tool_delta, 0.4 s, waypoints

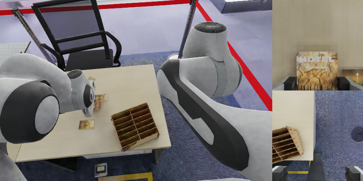R 166 468 317, 2 100 1, 100 -2 9, 78. L -287 743 443, 2 100 2, -7 -2 100, 53. Camera 777, -3 81 59, 100 4 0

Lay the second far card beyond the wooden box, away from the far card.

L348549482502502498498
